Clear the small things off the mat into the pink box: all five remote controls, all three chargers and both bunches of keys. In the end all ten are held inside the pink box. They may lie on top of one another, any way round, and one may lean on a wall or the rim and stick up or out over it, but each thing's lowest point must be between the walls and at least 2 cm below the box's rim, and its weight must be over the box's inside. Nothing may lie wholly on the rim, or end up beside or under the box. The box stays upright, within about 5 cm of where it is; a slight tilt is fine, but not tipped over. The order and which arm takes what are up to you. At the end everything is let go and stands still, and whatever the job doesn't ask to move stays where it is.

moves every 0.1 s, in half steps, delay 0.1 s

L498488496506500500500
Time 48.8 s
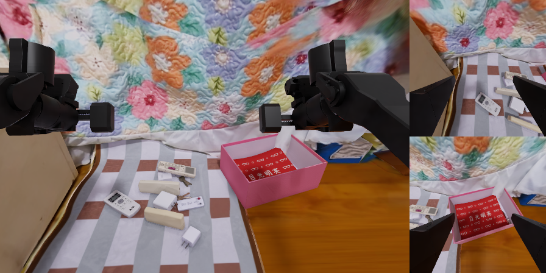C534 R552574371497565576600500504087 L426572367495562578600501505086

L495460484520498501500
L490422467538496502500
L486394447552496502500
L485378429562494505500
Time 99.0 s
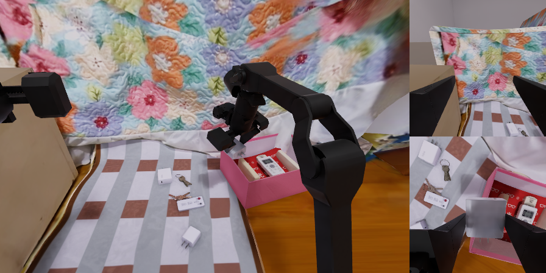C534 R521603386489597522580495560051 L423534342488497599599501512086

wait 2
R518508507498504500490
R569528523496514498490
R630554538492524498490
R674572538490532498490
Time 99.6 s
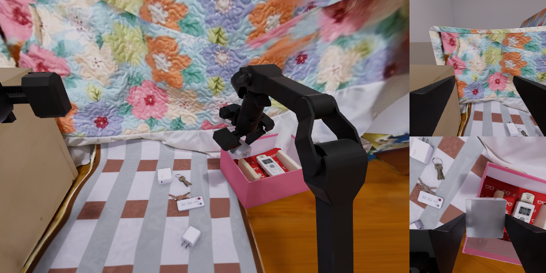C534 R529606388491597521583496555051 L423534342488497599599501512086

R685578523488532499490
R662568504490528502490
R606544497494518500490
R540518496496508500490
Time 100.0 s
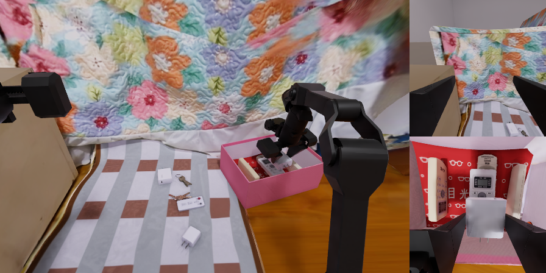C534 R563620391495599515593499537051 L423534342488497599599501512086

R506504500
R498498500
hold
hold
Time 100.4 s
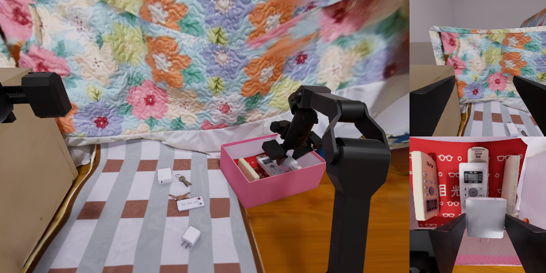C534 R565621391495599514593500536051 L423534342488497599599501512086

hold
R500510500
R500518500
R500520500
R500514500
R500512500
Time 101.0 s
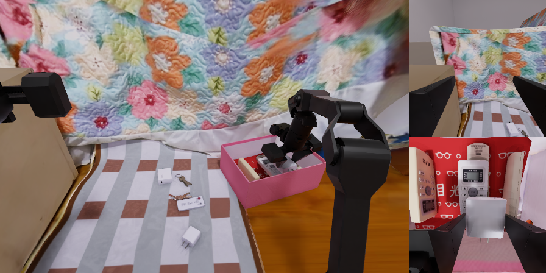C534 R565624391495599514593500536051 L423534342488497599599501512086

R500508500500500500516
R500506500500500500516
R500498500500500500515
R500488500
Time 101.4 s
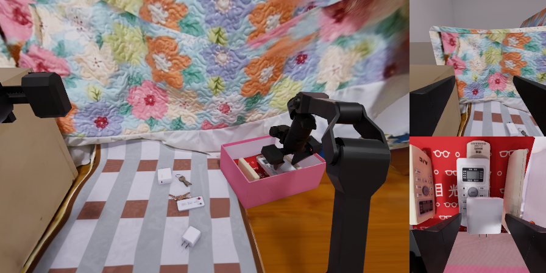C534 R565625391495599514593500536065 L423534342488497599599501512086

R500478500
R500472498
R500470498500500500510
R500470498500500500510
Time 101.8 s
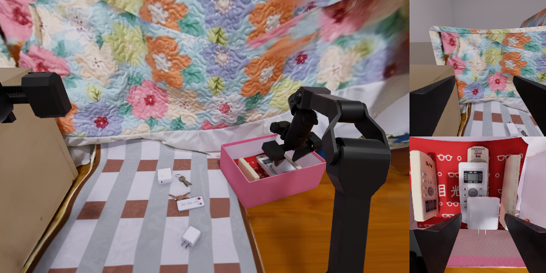C534 R565622391495599514593500536065 L423534342488497599599501512086

R500484498500500500505
R500494500
hold
hold
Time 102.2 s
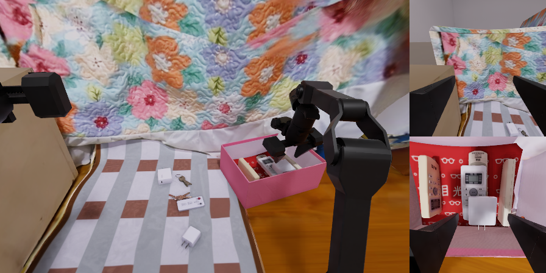C534 R565618391495599515593500536075 L423534342488497599599501512086

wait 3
R478494507502496500500
R417478528508490502500
R340456545516484505500
R282442538522480509500
R267438517521478515500
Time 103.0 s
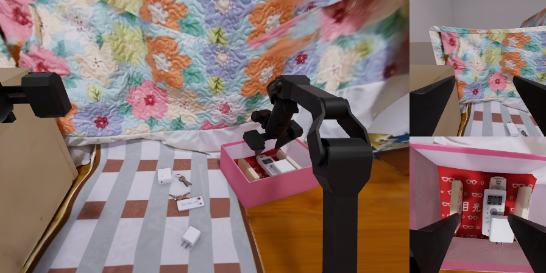C534 R544613397492597521590499543075 L423534342488497599599501512086

R294446496517480515500
R364462488512486511500
R446484491504494504500
R492496500
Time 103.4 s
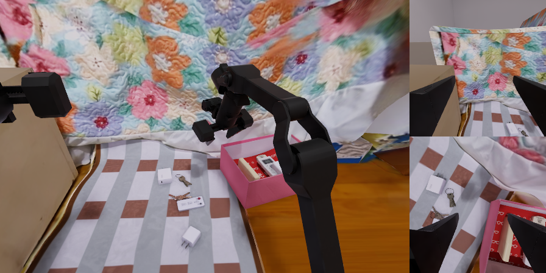C534 R509604397481594529585501553075 L423534342488497599599501512086

hold
hold
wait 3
R482514505500502498500
R429544517504508496500
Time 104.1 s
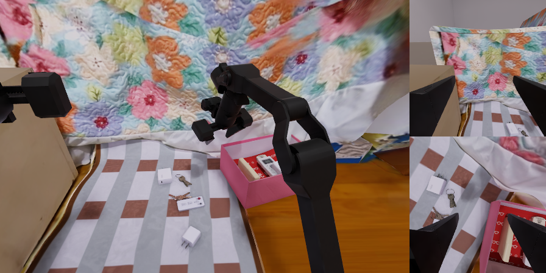C534 R508604398481594530585500553075 L423534342488497599599501512086

R365586520508516496500
R317612510512520499500
R306618489514520501500
R333604472516520503500
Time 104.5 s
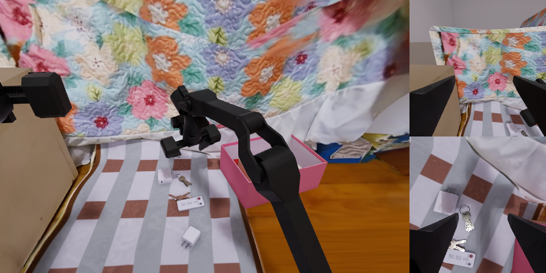C534 R481622399488592537590494544075 L423534342488497599599501512086

R389568473512514505500
R455530488504506502500
R496504502
R504496504
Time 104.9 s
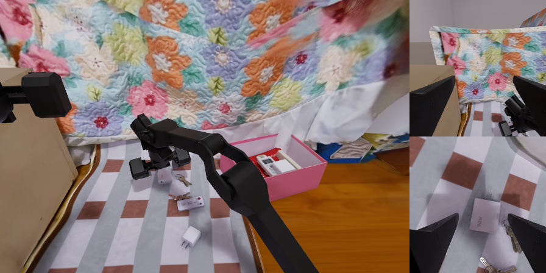C534 R462634395490589544593492537075 L423534342488497599599501512086

hold
hold
hold
hold
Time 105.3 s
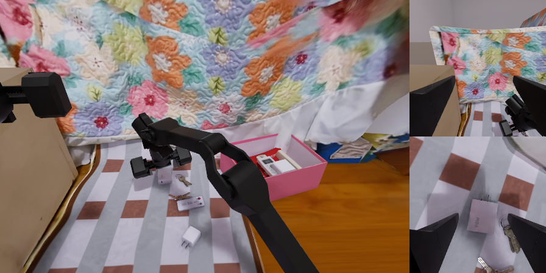C534 R463634396490589544593492536075 L423534342488497599599501512086

R500510500502502502500
R500522500500504502500
R500520500
R500512500
R500512500
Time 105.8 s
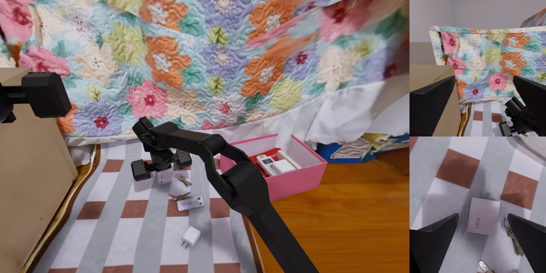C534 R463637395490589544593493535075 L423534342488497599599501512086

R502514502
R500514500
R500512500500500498460
R500510500500500498460
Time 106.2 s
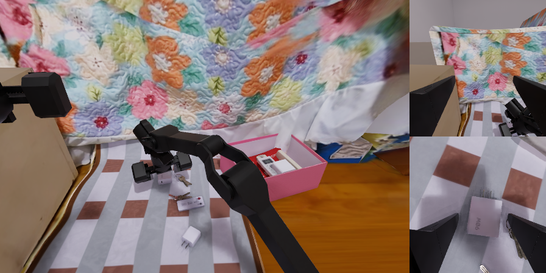C534 R463640395490589544593493535068 L423534342488497599599501512086

R500504500502500500460
R498500500502500502460
R500496500500500500460
R502490500498500500460
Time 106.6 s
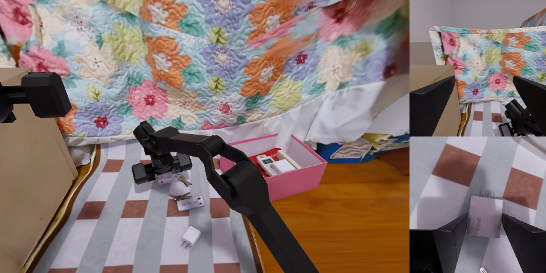C534 R463640396490589545593492535046 L423534342488497599599501512086

R502480500
R500472500
R500466500
R500466498
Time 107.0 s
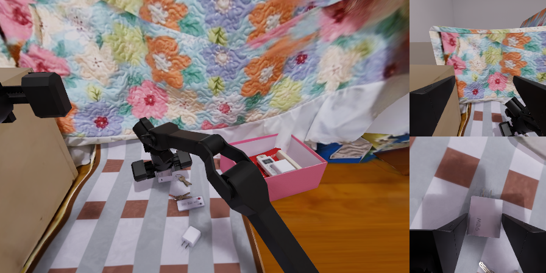C534 R463637395491589544593493535046 L423534342488497599599501512086

R500480498
R498492500
hold
hold
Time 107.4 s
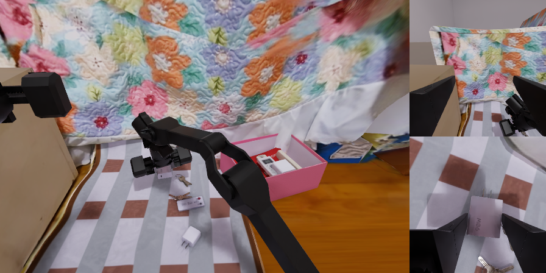C534 R463633395490589544593493535046 L423534342488497599599501512086

hold
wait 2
R520486511502502500490
R572456535502506500490
R643418561502512500490
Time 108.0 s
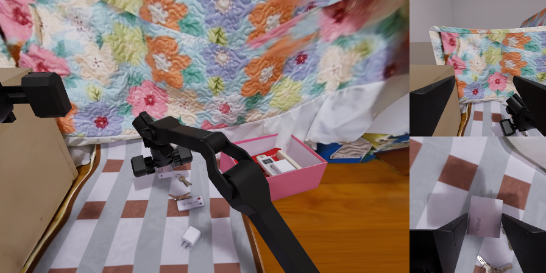C534 R465632397491589545594493534046 L423534342488497599599501512086

R707386568504516500490
R748370552506518500490
R763370522506518500490
R753382488506516498490
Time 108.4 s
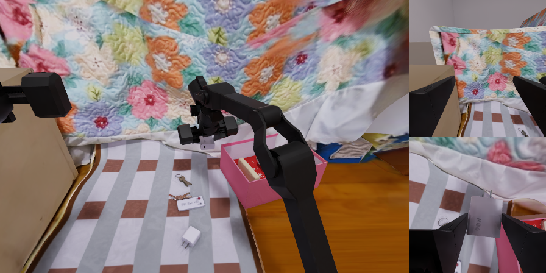C534 R507609408495588548597493523046 L423534342488497599599501512086

R718402462508516496490
R660426451506512496490
R596456464504508498490
R537484484
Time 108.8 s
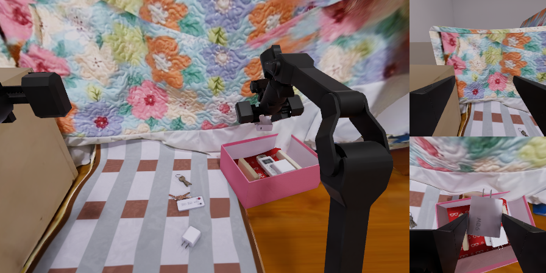C534 R547589402502585552599491512046 L423534342488497599599501512086

R506498496
hold
hold
hold
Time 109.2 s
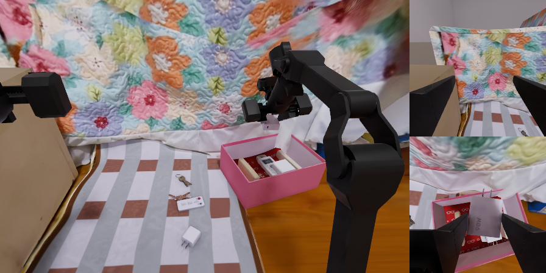C534 R549588401502585553599491512046 L423534342488497599599501512086

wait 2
R504518508498502502490
R517562531498508506490
R534618548494516508490
R544650550494522510490
R540642536493522512490
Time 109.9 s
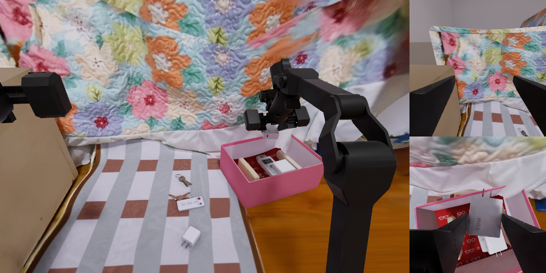C534 R553600406502586551600494507046 L423534342488497599599501512086

R527598519496514508490
R512540507498506504490
R502508500
hold
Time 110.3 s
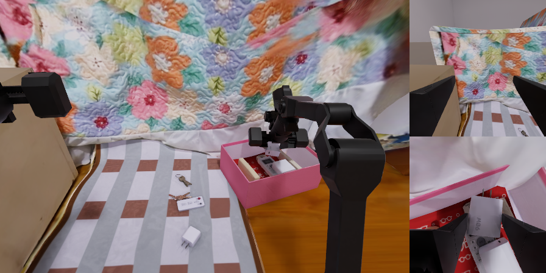C534 R559620410503588548600499495046 L423534342488497599599501512086

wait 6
R500510500
R500520502
R500518500
R500516500
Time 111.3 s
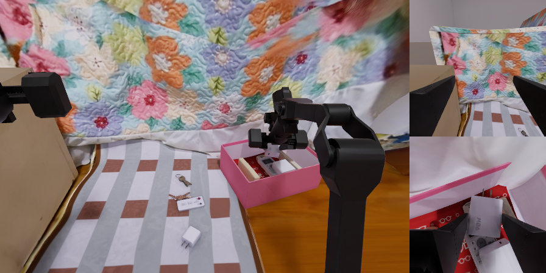C534 R559622410503588548600499495046 L423534342488497599599501512086

R500516500
R500510502500500500519
R500506502500500500519
R500496500500500500518
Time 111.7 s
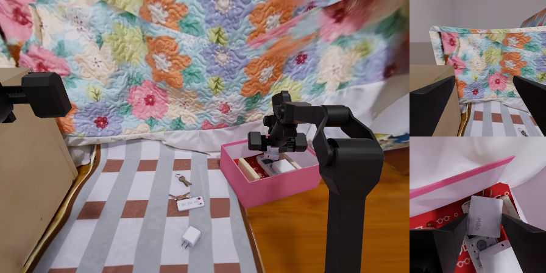C534 R559624410503588548600499495055 L423534342488497599599501512086

R500488500
R500480498
R500472498
R500470498
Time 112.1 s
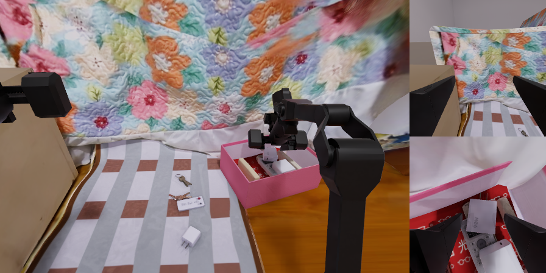C534 R559622410503588548600499495063 L423534342488497599599501512086

R500470500
R500484500
R500494500
hold
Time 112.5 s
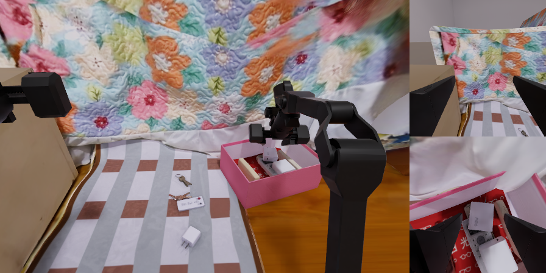C534 R559617410503588548600499495063 L423534342488497599599501512086

hold
R486498497500500502500
R447490487496502510500
R399480473491504522500
R362468456485504529500
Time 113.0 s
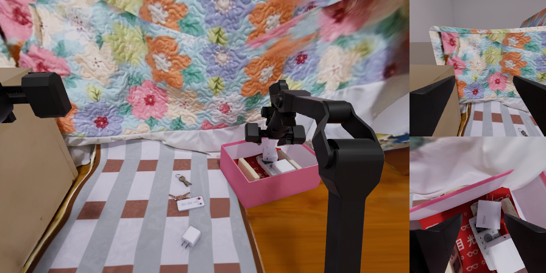C534 R552616409500589546600503495063 L423534342488497599599501512086

R345464439481506531500
R349462427479508529500
R367466424479508525500
R397472431481508517500
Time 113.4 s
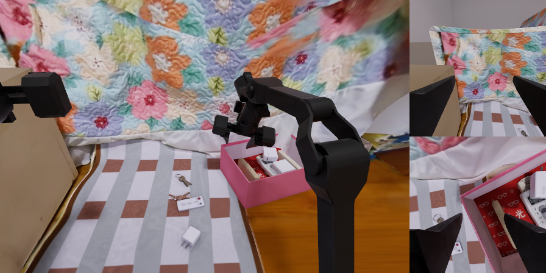C534 R522608397484592535597522488063 L423534342488497599599501512086

R438482453486506509500
R475492479494502504500
R498498496
hold
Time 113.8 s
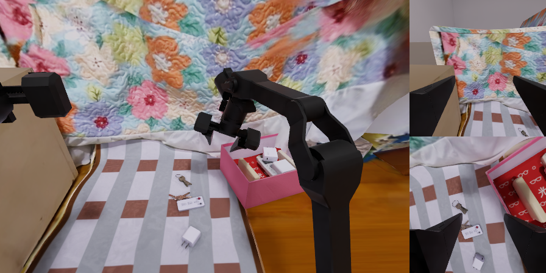C534 R511605389480593529595526483063 L423534342488497599599501512086

hold
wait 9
R490510492496502502500
R468530464486504505500
R441560427472508507500
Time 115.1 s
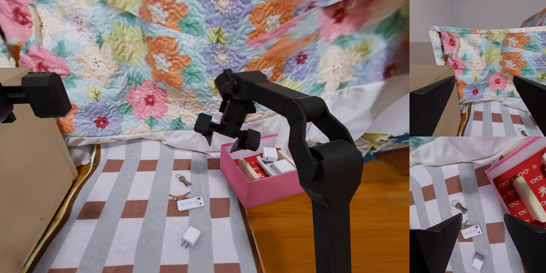C534 R510606388479594527595526482063 L423534342488497599599501512086

R427580394460514506500
R424590368452518502500
R435592353448520496500
R449586347450520490500
